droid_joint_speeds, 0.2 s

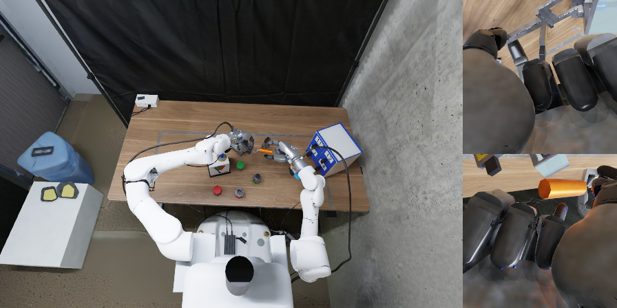R joints -67 -11 13 -134 -32 0 50, 503 -133 256, 17 69 -70, -98 19 -5, 38, tips -60 -141 229, -56 -188 227, -27 -140 130, -8 -146 122, 9 -152 116. L joints -21 46 89 -117 -16 35 -14, 526 -56 217, -26 -30 -92, 96 -17 -21, 4, tips -53 164 213, -54 177 214, -28 152 127, -8 157 118, 9 162 111. Camera -86 39 1314, 47 1 -88, 3 -100 1

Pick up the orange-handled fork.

[0.06, 0.08, 0.12, 0.27, 0.35, 0.12, 0.05, 0.58, 0.000, 0.000, 0.000, 0.000, 0.000, 0.000, 0.000, 0.000, 0.000, 0.000, 0.000, 0.000, 0.000, 0.000, 0.000, 0.19, 0.21, 0.14, -0.38, 0.47, 0.02, 0.62, 1.00, 0.000, 0.000, 0.000, 0.000, 0.000, 0.000, 0.000, 0.000, 0.000, 0.000, 0.000, 0.000, 0.000, 0.000, 0.000]
